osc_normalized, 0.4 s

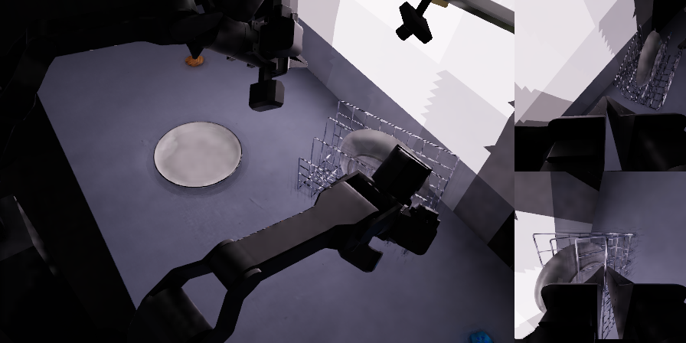R 607 -154 103, 66 24 -71, -67 -24 -70, 2. L 587 95 249, 80 -16 -58, -51 -68 -53, 0. Camera 159 -441 791, 34 54 -77, 84 -54 0

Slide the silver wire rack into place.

[-0.042, 0.004, -0.005, 0.010, -0.009, -0.037, 1.00, 0.000, 0.000, 0.000, 0.000, 0.000, 0.000, 1.00]
